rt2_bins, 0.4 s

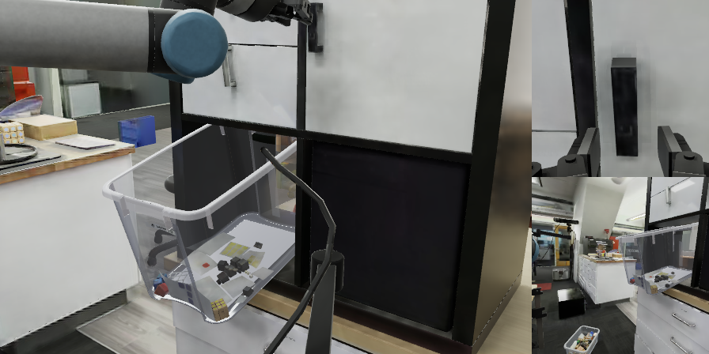R 708 -196 574, 97 -1 -26, 0 -100 5, 37. Camera -113 -741 570, 77 57 -28, 59 -80 0

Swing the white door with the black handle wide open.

0 139 128 125 128 128 128 145
